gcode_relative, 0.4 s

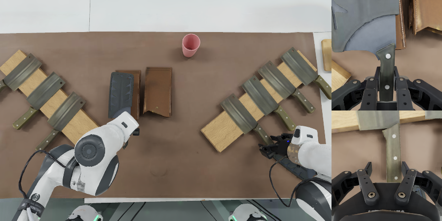R 389 -448 51, 14 11 -98, 52 -85 -2, 64. L 453 156 106, 16 -3 -99, -5 -100 2, 24. Camera 436 -8 860, 12 0 -99, -1 -100 0

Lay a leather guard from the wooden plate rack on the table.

T1 G91 G1 X0.8 Y0.3 Z0.4 A0.0 B0.0 C0.0 S63.5
T2 G91 G1 X0.0 Y0.0 Z0.0 A0.0 B0.0 C0.0 S0.0
